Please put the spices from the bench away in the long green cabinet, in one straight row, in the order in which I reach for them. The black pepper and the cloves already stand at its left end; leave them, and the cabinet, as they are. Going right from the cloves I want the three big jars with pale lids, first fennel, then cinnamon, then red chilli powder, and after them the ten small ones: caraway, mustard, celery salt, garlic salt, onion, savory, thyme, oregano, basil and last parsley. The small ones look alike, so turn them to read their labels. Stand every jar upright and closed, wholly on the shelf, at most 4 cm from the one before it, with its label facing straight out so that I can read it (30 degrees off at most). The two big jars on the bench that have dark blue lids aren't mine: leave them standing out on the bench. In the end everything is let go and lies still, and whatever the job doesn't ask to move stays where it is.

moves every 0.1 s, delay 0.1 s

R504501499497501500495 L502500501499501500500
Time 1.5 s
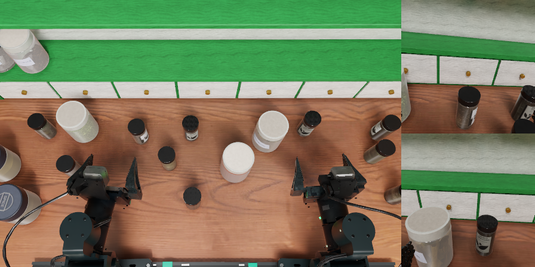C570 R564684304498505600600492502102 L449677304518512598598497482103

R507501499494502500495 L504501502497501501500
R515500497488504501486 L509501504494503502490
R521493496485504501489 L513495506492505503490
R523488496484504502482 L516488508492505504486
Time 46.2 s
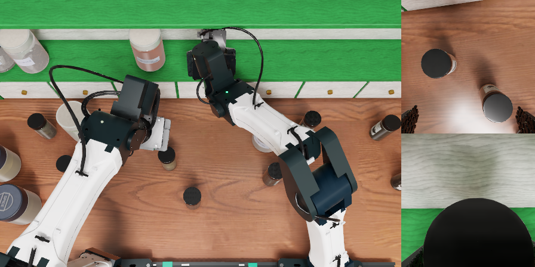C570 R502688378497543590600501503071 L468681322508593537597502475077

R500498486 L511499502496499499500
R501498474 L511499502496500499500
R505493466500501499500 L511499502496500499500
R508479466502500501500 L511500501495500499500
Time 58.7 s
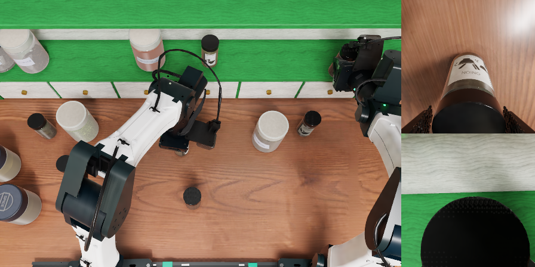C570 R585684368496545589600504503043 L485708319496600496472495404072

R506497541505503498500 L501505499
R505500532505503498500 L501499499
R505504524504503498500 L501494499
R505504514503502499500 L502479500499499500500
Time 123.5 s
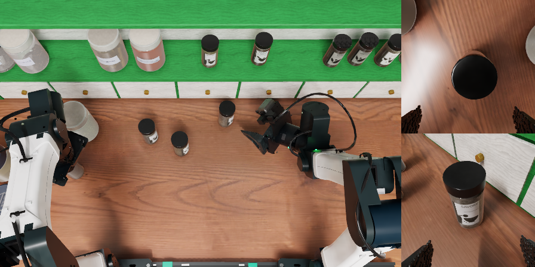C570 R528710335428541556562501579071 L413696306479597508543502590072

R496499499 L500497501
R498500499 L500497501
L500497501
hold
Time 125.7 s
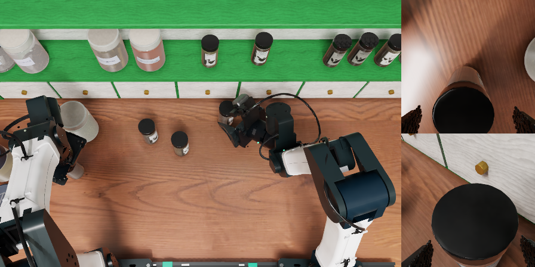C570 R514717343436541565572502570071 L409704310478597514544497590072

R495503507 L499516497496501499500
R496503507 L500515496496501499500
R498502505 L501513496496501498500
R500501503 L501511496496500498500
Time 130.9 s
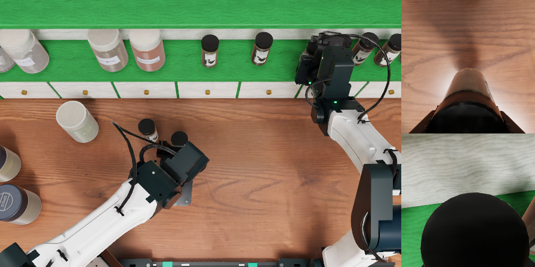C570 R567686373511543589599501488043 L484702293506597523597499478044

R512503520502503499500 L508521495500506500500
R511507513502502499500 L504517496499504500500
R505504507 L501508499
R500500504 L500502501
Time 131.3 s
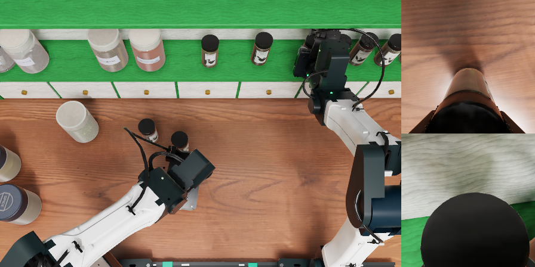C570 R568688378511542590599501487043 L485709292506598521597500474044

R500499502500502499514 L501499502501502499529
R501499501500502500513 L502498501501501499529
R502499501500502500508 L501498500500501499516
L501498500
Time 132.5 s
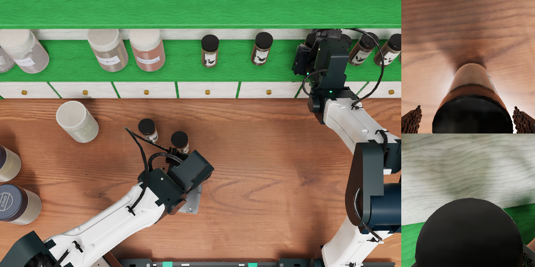C570 R569689378514542590599501484055 L483708289503598518596502472072

R497493471 L508459502505498496500
R495485470503497500500 L504461510507492495500
R492487466503495500500 L494465513506487497500
R486493461501491500505 L487468518507482497513
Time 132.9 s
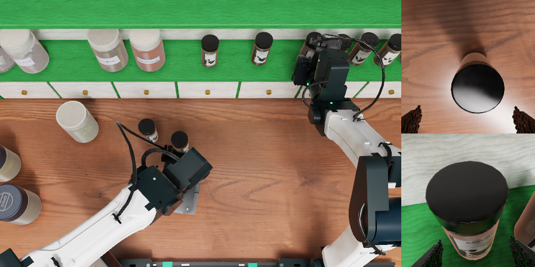C570 R568688369514543589599501485055 L482698288504598518597501475072

R480496461500487500505 L484472524508480497513
R475499463500482500511 L481477525508479499518
R472502463500479500509 L480480525507479500513
R470504464500477499508 L479481525507479500512
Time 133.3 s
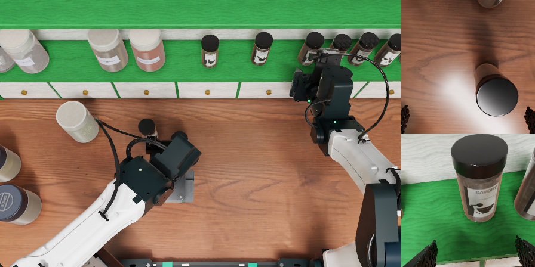C570 R563688359504543590600502495067 L475693295501597523600500494096

R468505464500476499500 L479483526507479500506
R468505464501476500500 L478485525507479501500
R467506463501475500500 L478486525506479502500
R466507462501475500500 L478486525506479502500
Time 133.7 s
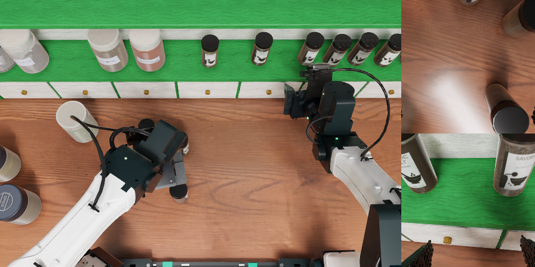C570 R556690350486545588599502514071 L468690301496596527599500514102

R466507462501474500500 L477486525506479502500
R466507462501474500500 L477486525506479503500
R467507461502474500500 L476487524505479503500
R466508460502474500500 L476487525506479503500
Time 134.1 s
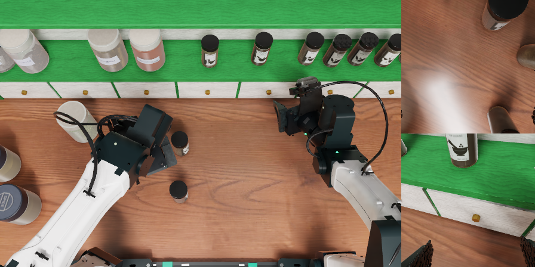C570 R548693341468545584594502535071 L460688308490595528594500533102

R467508459501474500500 L475487524506479503500
R467507459502474500500 L476487524506479504500
R468508458502474501500 L475487524505479504500
R468510457502474501500 L475488524505479504500
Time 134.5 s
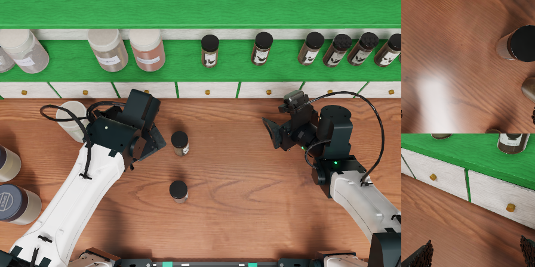C570 R540695332451544575584501554071 L452687314482594528586501551102

R468510456501474501500 L474487524506479504500
R469509456501475501500 L475487524506479505500
R470508456502475502500 L474487524505479505500
R471509456502475502500 L474488524505480505500
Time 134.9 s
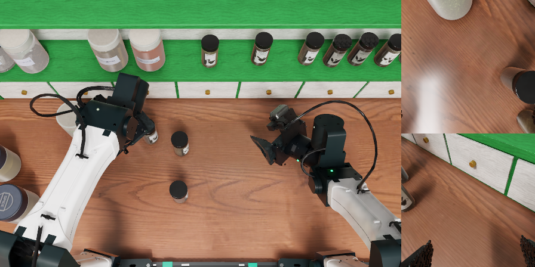C570 R532698323436545563571502570071 L445685321475593526575502567102

R471510455502475502500 L473489523505480505500
R472509455502475503500 L473489522505480506500
R473509454502475503500 L473489522505479506500
R473509454501475503500 L473490523505480506500
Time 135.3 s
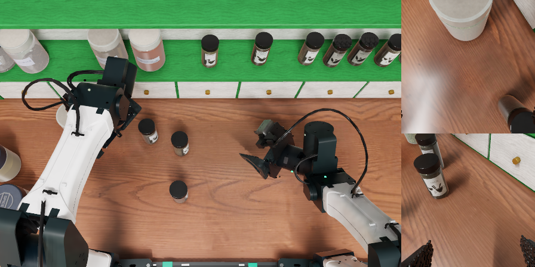C570 R523700313424543549555501584071 L437684327467592522561503579102

R473510454501475503500 L472491523505480506500
R474511454501475503500 L472494522505480506500
R476514454499475503500 L472496521504481507500
R476515454499476503500 L472501518504483506500
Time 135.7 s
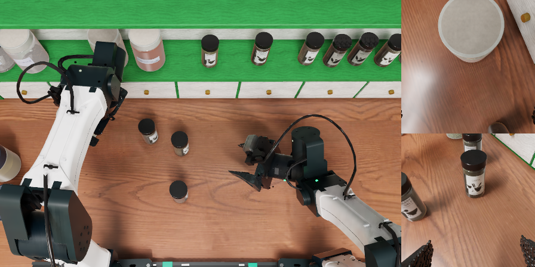C570 R515702304415542531535500594071 L429684333461590517546503589102

R476514456499477503500 L473505517503486506500
R484510466499483503500 L481502512503490505500
R485509471499486502500 L485503511503493504500
R485508475500488502500 L488502511504496504500
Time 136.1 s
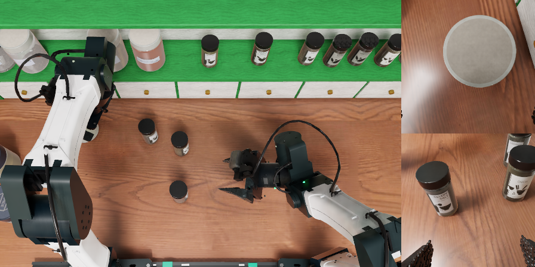C570 R508706296411543516519501598071 L423687334457590512537505593102

R484509476499488502500 L488504509504496504500
R490507481499491502500 L490505505502497504500
R491505485499493502500 L492506501499498504500
R491503488500495503500 L493505499498498503500
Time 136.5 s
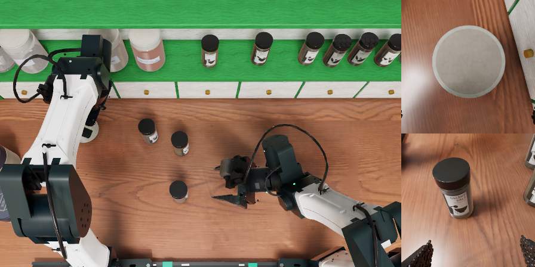C570 R503708292410543509511501599071 L421687337457589516535501594102

R491504489500496502500 L494504500499498503500
R493505490498497501500 L494504500499498503500
R495506490497498501500 L495504500499498503500
R495505492498498501500 L495504500499498503500
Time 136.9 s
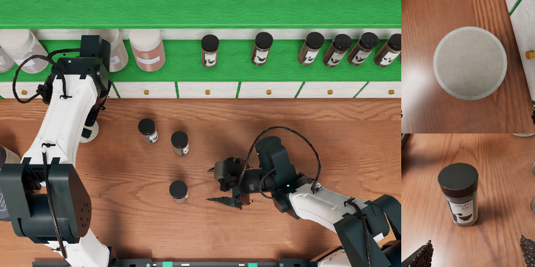C570 R500709291409541507507500600071 L420687337457589515535501594102

R495504492 L496503500499498503500
R498504492 L497501500
R500502493 L498500500
R501501494
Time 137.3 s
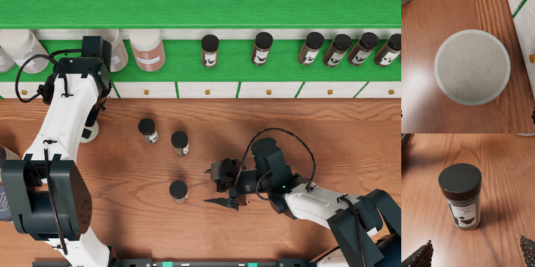C570 R499710291409541506507501600071 L419688337454588514534503594102

R501501494
R501501493
R501501493
R502502493
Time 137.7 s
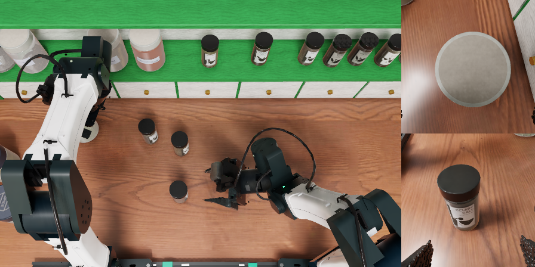C570 R498710291409541507507500600071 L419688337454588514533503594102

R502502493
R501501494
R501500496
R500499498
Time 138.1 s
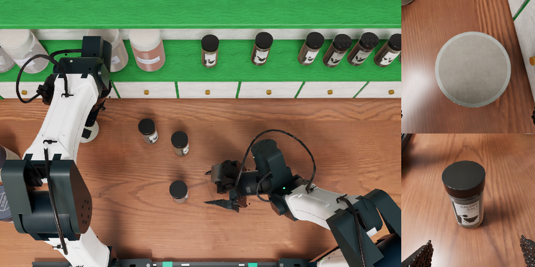C570 R499711289409541505506502600071 L419688337454588514533503594102

hold
hold
hold
R498500500 L500500500500504500500
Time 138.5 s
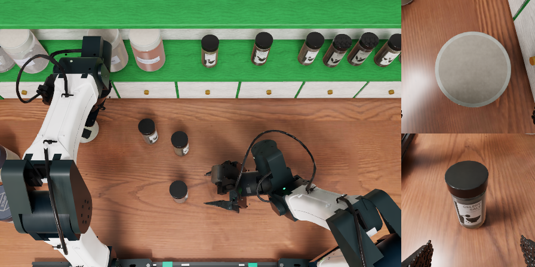C570 R499710289409541505506502600071 L419688337454588514533503594102

R497500500 L499501499500507501500
R492503500 L497502497500514501500
R489506500 L495499494500520502500
R485511500498502498500 L494493493501525502500
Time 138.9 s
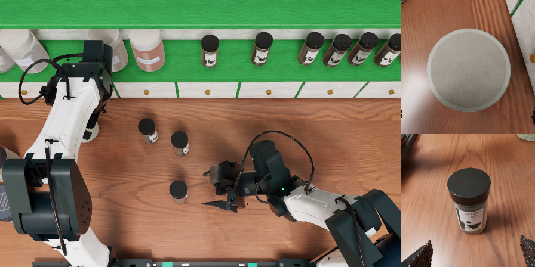C570 R496709288408538503503500600071 L419692337454587518541503591102

R484513502498503497500 L495490493501528503500
R482514504498504497500 L496492492500530503500
R481513507498504497500 L497495492499531503500
R480512510499505497500 L498496492499531503500
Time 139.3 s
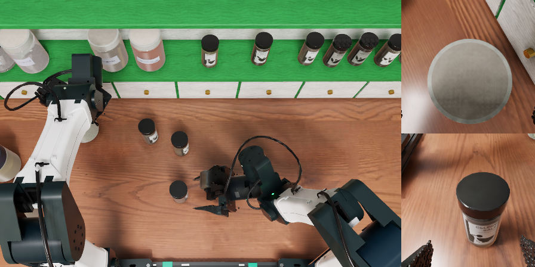C570 R491713285408539501502502600071 L416692336457585532562501579102

R478509513500505498500 L499497494500532503500
R477507514501505499500 L500497494501532503500
R477508514501505498500 L501497495501533503500
R480508513501504498500 L503498495502533503500
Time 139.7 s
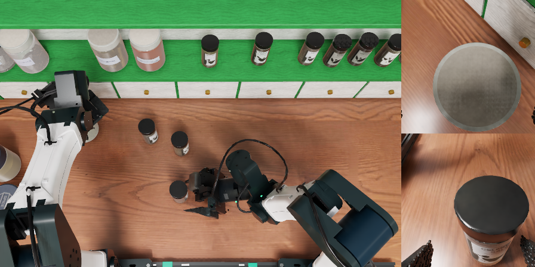C570 R484717285408540501502503600071 L415693335465583543580502560102

R482506513502504499500 L504498497503533503500
R487503513502504499500 L504499497504533502500
R492502512502504499500 L505499498505534502500
R494500513502504499500 L506499499506534502500
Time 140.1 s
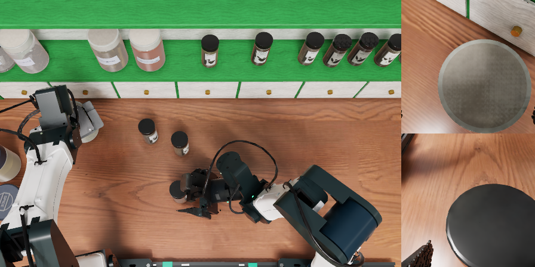C570 R481718286409541501503504600071 L413694334476581554593503538102

R495500512502504500500 L508499500507534502500
R495500512502503500500 L509502504508535502500
R495500511502503499500 L509505506509535501500
R496500509502503499500 L511508512507528501500
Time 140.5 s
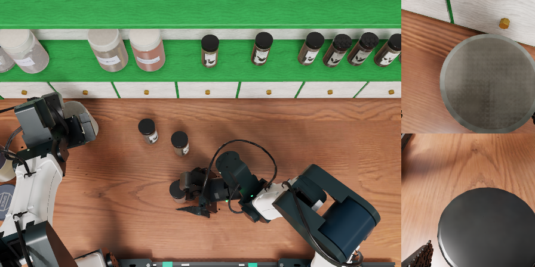C570 R480718287409540503504503600071 L412696334490576564599503512102

R498500506 L514513514505521500500
R499501502 L514514513503515499500
L512511509502511499500
L510507508502509499500
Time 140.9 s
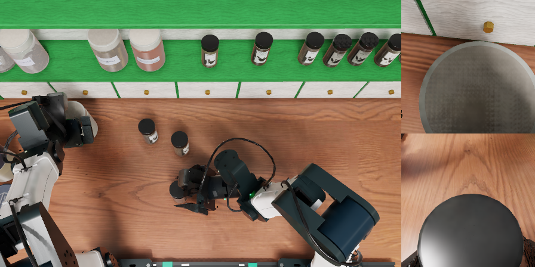C570 R480718289409541505506501600071 L413701338498575566600503499102

L509505508502507499500
L509504508502506499500
L508502509502505499500
L507501509503505499500
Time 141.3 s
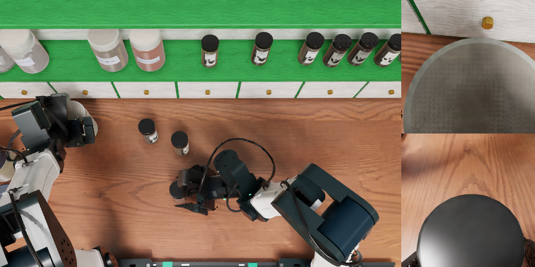C570 R480718289409541505506501600071 L413704339499575566600503498102

L507499510503505499500
L508497509503505499500
L508494508503505499500
L508491508504505500500
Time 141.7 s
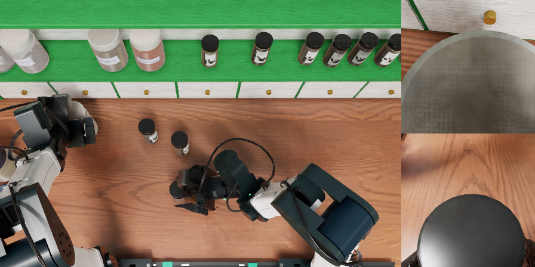C570 R480718289409541505506501600071 L413706339500576565600502498102

L508491508504505500500
L508491508504505500500
L508491508504505500500
L507492507504505500500
L505493506503504500500
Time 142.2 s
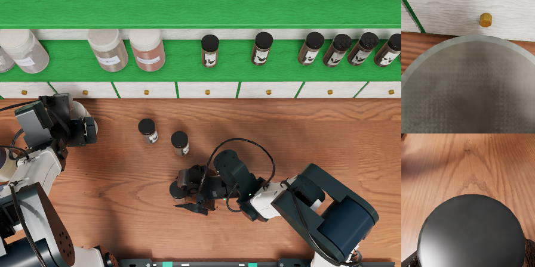C570 R480718289409541505506501600071 L414705340501575566600502496102

L503494504502502500500
L501495503
L500495502
L499495502
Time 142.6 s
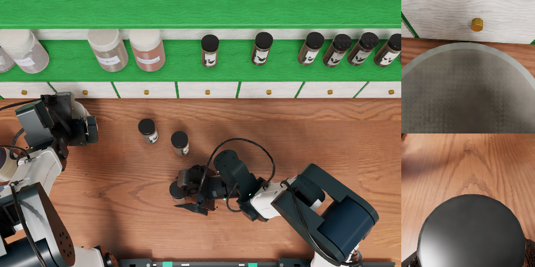C570 R480718289409541505506501600071 L415705341503574567600502494102

L499496502
L499497501
L499498500
hold
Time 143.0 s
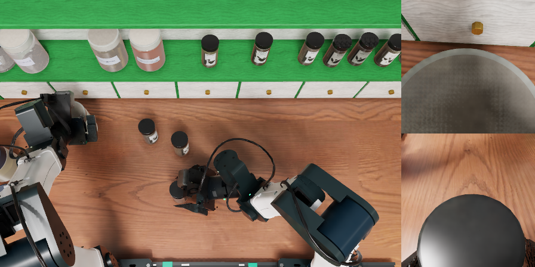C570 R480718289409541505506501600071 L415704341503574568600502494102

L499498500
hold
L499498500
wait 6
R500500500500500500460 L500500499500500500465
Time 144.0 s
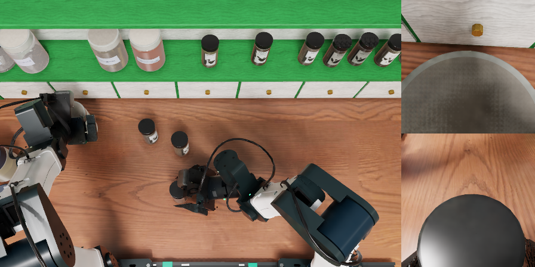C570 R480718289409541505506501600071 L415704341503573568600502494102

R500500500500500500460 L500500499500500500465
R500500500500500500481 L500500500500500500484
R500500500500500500490 L500501499500500500489
R500500500500500500490 L500501499500500500489
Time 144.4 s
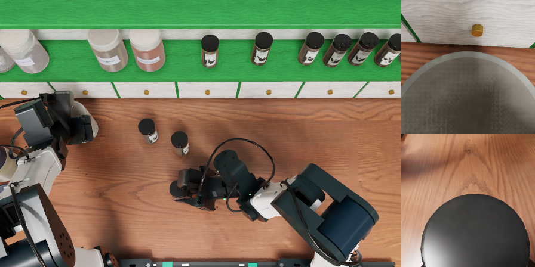C570 R480718289409541505506502600043 L415704341503573568600502494080

R500500500500500500490 L500501499500500500489
R501491500 L500496499
R501483501 L500490500
R506472510500504501490 L500483500500497500490
R510461520502509502490 L499476503501494501490
R510456526504511504490 L498473505503492501490
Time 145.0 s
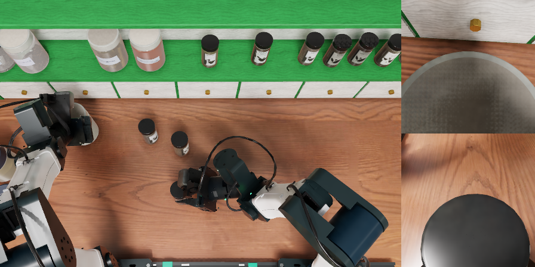C570 R482715288410544504508505600043 L416702339502575566600501495080

R513460534505515504490 L497476505503487501490
R516468536504518502490 L497481503502483500490
R519473537503520501490 L497487501501479500490
R519473538503521501490 L495487502501477500490
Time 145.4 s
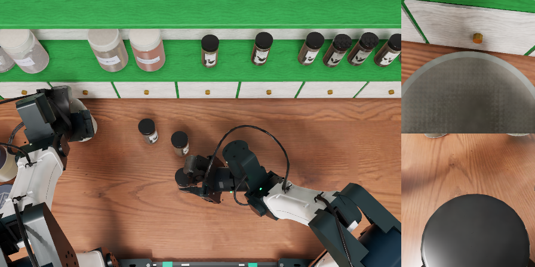C570 R485706296411543518521504598043 L416696340495575566600502505080

R520474539503522501490 L493488501502475500490
R521474540503523501490 L492489501502474501490
R522473541503523501490 L491490500502474501490
R523473542503524501490 L491490500503474501490
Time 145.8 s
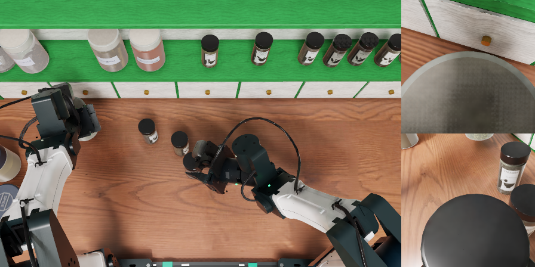C570 R490702305417544534539504592043 L417696340481576563597503525080

R523472542504524502490 L490490500503474501490
R523472542504524502490 L491491499503474501490
R524473541504524501490 L492492499503473502490
R524472542504524501490 L492495499502473502490
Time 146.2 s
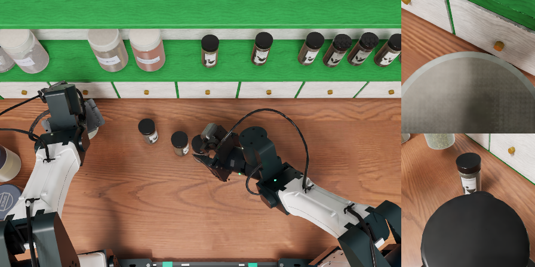C570 R496698314425544550557503582043 L416693340468575558590503544080

R525471542504524501490 L491498499502473502490
R525470542504525501490 L490501498501473502490
R526469541505525501490 L491502497501473502490
R527469541505525501490 L492501498502473502490
